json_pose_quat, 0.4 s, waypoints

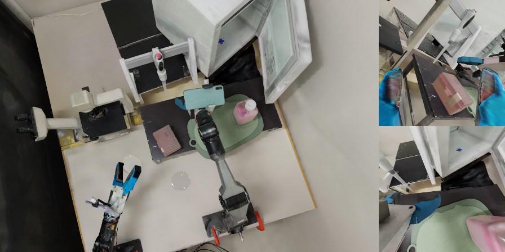R 544 -266 236, 68 -8 -73, -16 -99 -4, 129. L 342 68 267, 87 -50 1, -37 -64 67, 102. Camera 172 -140 1534, 20 -6 -98, -30 -96 0
{"right": {"position": [0.544, -0.266, 0.236], "rotation": [0.011, 0.926, -0.083, 0.367], "gripper": 0.129}, "left": {"position": [0.342, 0.068, 0.267], "rotation": [0.419, 0.699, 0.076, 0.574], "gripper": 0.102}}

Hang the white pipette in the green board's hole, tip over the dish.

{"right": {"position": [0.546, -0.218, 0.297], "rotation": [-0.036, 0.875, 0.023, 0.483], "gripper": 0.102}, "left": {"position": [0.280, -0.037, 0.262], "rotation": [0.566, 0.726, 0.138, 0.366], "gripper": 0.083}}
